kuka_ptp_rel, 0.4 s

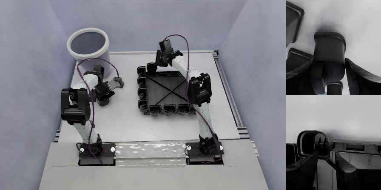R joints 22 135 123 -35 1 27, 552 -67 117, 63 22 -74, 2 -96 -27, 30. L joints -3 102 69 -50 8 58, 321 302 58, 10 -14 -98, -87 -49 -2, 49. Camera -169 45 960, 49 0 -87, -2 -100 -1

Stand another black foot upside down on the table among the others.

R: PTP_REL {A1 -0.01, A2 0.00, A3 -0.08, A4 0.01, A5 -0.02, A6 0.01}
R: GRIP(30.5)
L: PTP_REL {A1 -0.03, A2 -0.17, A3 0.02, A4 -0.08, A5 -0.03, A6 -0.02}
L: GRIP(5.9)
